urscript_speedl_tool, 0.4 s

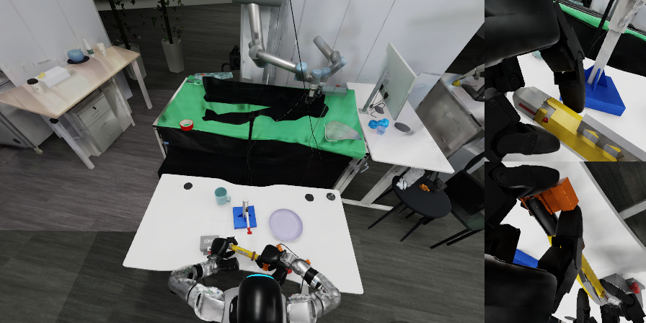R 137 1084 274, -9 97 -23, -95 -1 32, 23, tips -9 69 130, -8 102 129, -48 45 62. L -14 1086 365, 54 81 23, -28 43 -86, 27, tips 5 -71 131, 6 -103 130, -40 -46 63. Camera 1163, 2 75 66, 100 -2 0

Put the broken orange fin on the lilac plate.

speedl(in_tool([-0.001, -0.037, 0.001, -0.01, 0.00, 0.00]), a=5) # right
rq_move(255) # right
set_thumb([0.000, 0.000, 0.000]) # right
set_index([0.000, 0.000, 0.000]) # right
set_middle([0.000, 0.000, 0.000]) # right
speedl(in_tool([0.002, 0.001, 0.000, 0.00, 0.00, 0.00]), a=5) # left
rq_move(254) # left
set_thumb([0.000, 0.000, 0.000]) # left
set_index([0.000, 0.000, 0.000]) # left
set_middle([0.000, 0.000, 0.000]) # left
